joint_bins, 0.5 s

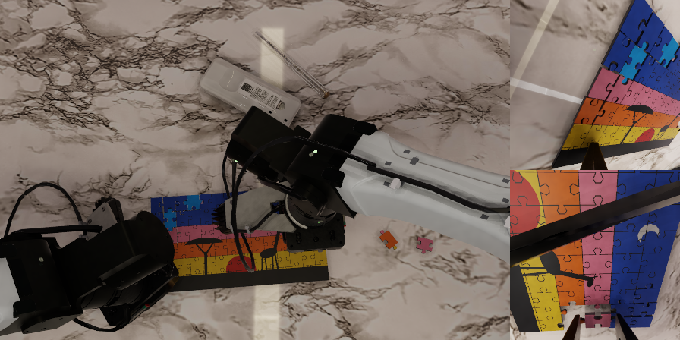R joints 58 119 84 -54 0 -39, 212 -77 25, 2 1 -100, 100 10 3, 28. L joints -66 93 41 -10 1 -100, 144 87 17, 20 -44 -88, 52 -71 47, 0. Camera -2 -4 859, 32 -1 -95, 2 -100 2

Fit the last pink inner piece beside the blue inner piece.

127 129 124 133 128 127 70 128 128 128 128 128 128 0
